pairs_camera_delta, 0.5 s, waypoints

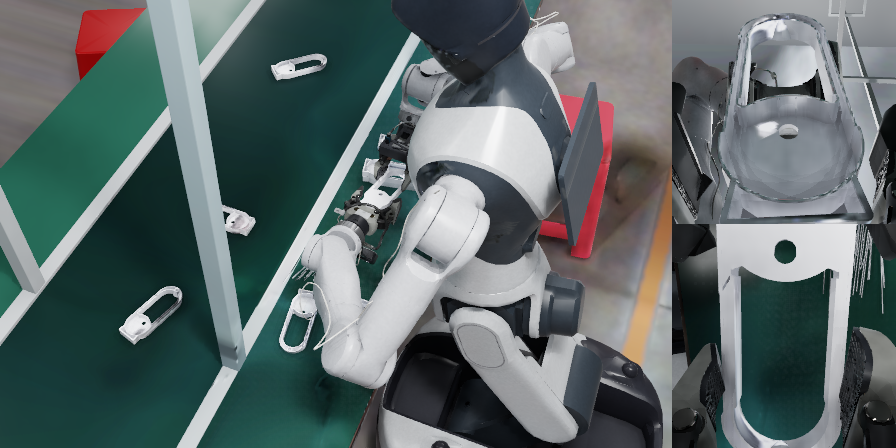R 130 -97 1980, -32 92 23, -87 -38 31, 62. L 103 -62 1949, 48 -55 68, -87 -39 31, 87. Camera 1670, 0 -63 -78

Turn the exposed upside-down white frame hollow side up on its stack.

R: position x=+1 y=+1 z=-1 rotation rx=-0.1 ry=-0.1 rz=-0.2 grip=-41 | L: position x=-1 y=+0 z=+0 rotation rx=-0.2 ry=+0.1 rz=-0.3 grip=-59
